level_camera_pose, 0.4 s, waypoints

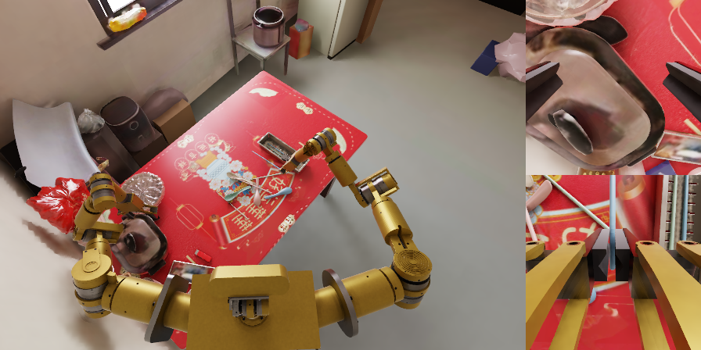R 85 1213 687, -25 93 27, 61 -7 79, 5. L -536 1176 424, 0 100 3, 100 0 3, 91. Camera 1300, -1 88 48, 100 1 0
R521803422475593527561493579005 L366794356500600503600500503091

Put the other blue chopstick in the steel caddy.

R538805439472593525565500576000
